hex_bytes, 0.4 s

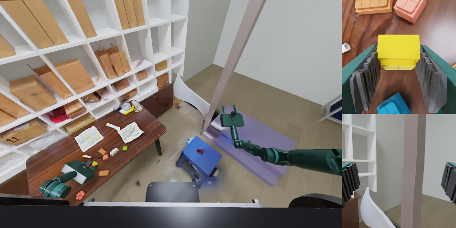R 457 647 613, 1 -33 94, 100 -1 -1, 80. L -555 829 223, -2 85 52, 86 28 -42, 32. Base. Camera 891, -1 77 64, 100 1 0

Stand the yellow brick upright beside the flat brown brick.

8008008008008008000008348017E07DB70FB91ABB800800800
